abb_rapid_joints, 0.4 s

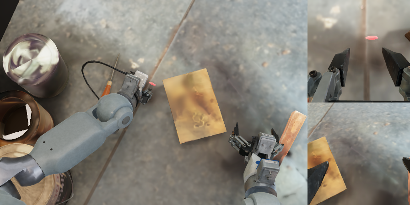R joints -90 69 23 115 21 -28 7, 427 -208 238, 81 12 -57, 14 -99 -1, 101. L joints 55 -64 8 -82 -49 35 -28, 488 156 65, 55 -7 -83, -13 -99 0, 46. Camera 136 3 1329, 24 8 -97, 31 -95 0
T_ROB_R: MoveAbsJ [-90.4,69.0,22.6,115.4,20.5,-27.7,7.4], vmax, fine, tool0;
T_ROB_R: g_MoveTo 101.4;
T_ROB_L: MoveAbsJ [55.3,-64.5,7.9,-82.5,-49.1,34.9,-28.0], vmax, fine, tool0;
T_ROB_L: g_MoveTo 46.2;

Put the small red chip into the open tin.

T_ROB_L: MoveAbsJ [53.0,-64.9,11.4,-79.7,-51.2,32.7,-28.8], vmax, fine, tool0;
T_ROB_L: g_MoveTo 45.9;
